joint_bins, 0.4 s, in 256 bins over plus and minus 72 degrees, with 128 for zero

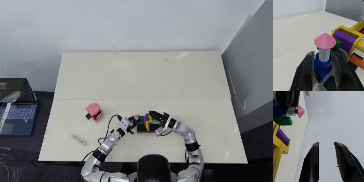R joints -32 -29 6 -7 -37 -37 33, 329 -13 216, 50 86 -7, 0 9 100, 22. L joints -22 58 -28 -19 -57 12 -6, 328 65 131, 68 -71 -19, -71 -70 7, 24. Camera -9 57 1138, 45 0 -89, -2 -100 -1

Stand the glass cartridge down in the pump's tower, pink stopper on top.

128 128 128 128 128 128 128 66 137 136 132 123 125 124 126 71
